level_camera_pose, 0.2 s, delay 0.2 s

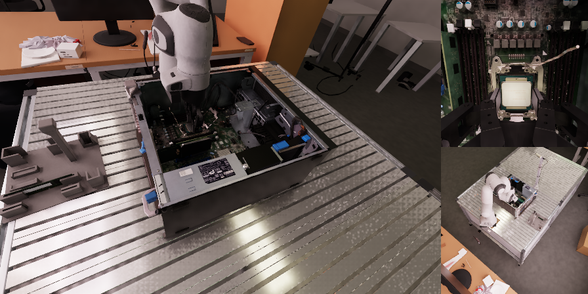R -40 456 495, 0 100 -1, -43 1 90, 42. Camera 585, 9 75 65, 99 -12 0
R490614374500600499457501590042

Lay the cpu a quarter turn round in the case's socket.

R490607374500600499457501590057
